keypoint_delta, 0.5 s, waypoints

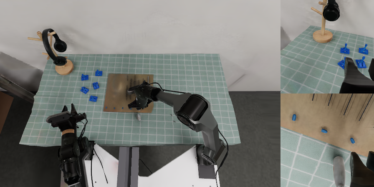R 2 857 267, -7 100 -7, 94 9 33, 15. L -333 704 219, -28 31 91, 96 2 29, 26. Camera 910, 0 92 38, 100 0 0

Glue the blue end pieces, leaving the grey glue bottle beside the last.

R549493516396458478470494418 L500500500496500499504500501
